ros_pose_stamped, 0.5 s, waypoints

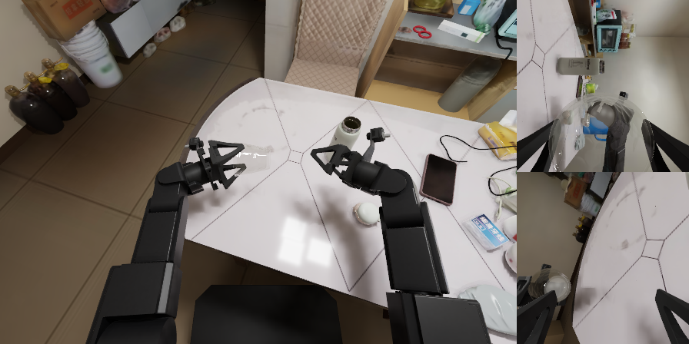R 533 -135 157, 64 65 -41, 15 -63 -76, 99. L 537 74 159, 42 -91 0, 1 0 100, 83. Base. Camera 219 26 633, 51 1 -86, 0 -100 -1
right_pose: {position: {x: 0.5333, y: -0.1354, z: 0.1570}, orientation: {x: -0.835, y: 0.081, z: -0.345, w: 0.420}}
right_gripper: {position: 0.0986}
left_pose: {position: {x: 0.5370, y: 0.0742, z: 0.1592}, orientation: {x: 0.691, y: 0.157, z: 0.148, w: 0.690}}
left_gripper: {position: 0.0830}
base: {forward: 0.0000, left: 0.0000, turn_left: 0.000}

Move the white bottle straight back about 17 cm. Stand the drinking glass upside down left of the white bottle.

right_pose: {position: {x: 0.5081, y: -0.0608, z: 0.1571}, orientation: {x: -0.729, y: 0.145, z: -0.195, w: 0.640}}
right_gripper: {position: 0.0944}
left_pose: {position: {x: 0.5370, y: 0.0742, z: 0.1591}, orientation: {x: 0.691, y: 0.158, z: 0.148, w: 0.690}}
left_gripper: {position: 0.0620}
base: {forward: -0.0001, left: 0.0000, turn_left: 0.000}
